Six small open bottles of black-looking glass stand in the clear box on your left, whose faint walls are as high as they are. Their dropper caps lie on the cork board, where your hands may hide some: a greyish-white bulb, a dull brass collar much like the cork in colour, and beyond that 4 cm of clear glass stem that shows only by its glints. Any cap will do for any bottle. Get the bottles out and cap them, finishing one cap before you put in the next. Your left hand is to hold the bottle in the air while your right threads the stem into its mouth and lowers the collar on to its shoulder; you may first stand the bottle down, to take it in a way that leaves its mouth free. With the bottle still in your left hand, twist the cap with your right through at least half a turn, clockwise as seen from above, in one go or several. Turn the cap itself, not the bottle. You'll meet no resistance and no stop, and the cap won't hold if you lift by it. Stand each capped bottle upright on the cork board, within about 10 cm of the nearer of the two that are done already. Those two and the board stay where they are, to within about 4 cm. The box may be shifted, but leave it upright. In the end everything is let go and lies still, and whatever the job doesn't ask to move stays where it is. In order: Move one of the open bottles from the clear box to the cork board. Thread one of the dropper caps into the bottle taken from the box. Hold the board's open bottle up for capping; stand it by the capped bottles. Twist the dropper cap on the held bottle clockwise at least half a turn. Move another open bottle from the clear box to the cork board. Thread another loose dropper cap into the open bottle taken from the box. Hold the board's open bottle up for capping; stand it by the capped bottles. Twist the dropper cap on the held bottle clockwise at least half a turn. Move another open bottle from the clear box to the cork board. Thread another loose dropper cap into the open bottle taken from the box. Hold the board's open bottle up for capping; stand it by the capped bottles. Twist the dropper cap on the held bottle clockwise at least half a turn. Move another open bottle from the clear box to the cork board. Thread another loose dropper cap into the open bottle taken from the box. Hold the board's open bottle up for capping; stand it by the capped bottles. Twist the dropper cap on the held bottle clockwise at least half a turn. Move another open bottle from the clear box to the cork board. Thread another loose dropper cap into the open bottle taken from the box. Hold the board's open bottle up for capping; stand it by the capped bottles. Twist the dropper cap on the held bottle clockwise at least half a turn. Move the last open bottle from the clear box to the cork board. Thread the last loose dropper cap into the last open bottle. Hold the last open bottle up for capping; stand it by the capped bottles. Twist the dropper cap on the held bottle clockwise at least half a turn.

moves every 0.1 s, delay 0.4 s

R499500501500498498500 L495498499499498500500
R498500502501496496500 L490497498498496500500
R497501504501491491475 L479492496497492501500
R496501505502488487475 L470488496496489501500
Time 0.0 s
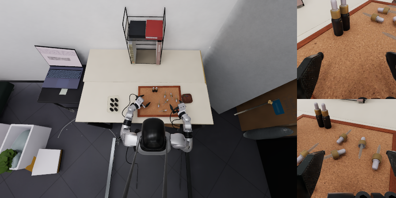C569 R545739335463528589593502538082e562731250 L489748345570530565566507425082e447734271

R495502506503486484486 L464485494495487501483
R494503507503485483500 L461484493494486501483
R494503507503485483500 L460484493494486501491
R494503507502485483500 L459485493494486501500
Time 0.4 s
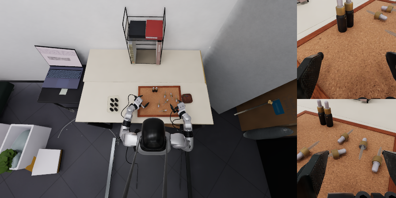C569 R544739336459530586590495544065e564730252 L485747344566533568570506429082e446734269

R495503506502485483500 L459486492493485501500
R496502507502484482500 L458486492493485501500
R496503507502484482500 L458488491493485501500
R496503507503485483500 L457491491494485501500
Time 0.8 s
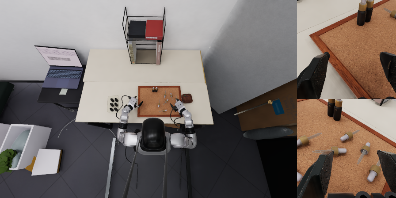C569 R542740338450537578576476560058e569726257 L472742342554539575581503441066e442733266

R496503507503485483500 L457495491494485502500
R497502507503485483500 L456499491493485502500
R498502508503485482500 L455503491493485502500
R498503508503485482500 L455504491493484501500
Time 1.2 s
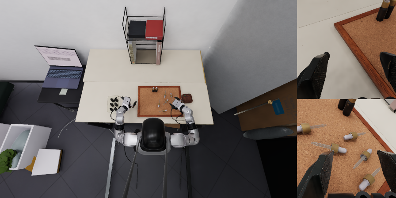C569 R540741340444547569556460573058e573721263 L458738340540546579589500455066e438730266

R498502508503485482500 L454506490493484501500
R498502508502486482500 L453505490493484501500
R499502508502486482500 L453505490493484502500
R499502508503486482500 L454505490493484502500
